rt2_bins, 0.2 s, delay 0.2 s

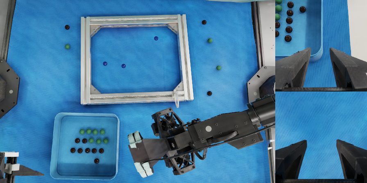R -154 -74 129, -8 22 -97, 93 37 0, 40. L -256 246 121, 1 -73 -68, -100 -1 -1, 25. Camera -159 11 791, 21 -3 -98, 2 -100 3

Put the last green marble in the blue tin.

0 128 128 128 128 128 128 94 128 128 128 128 128 128 152
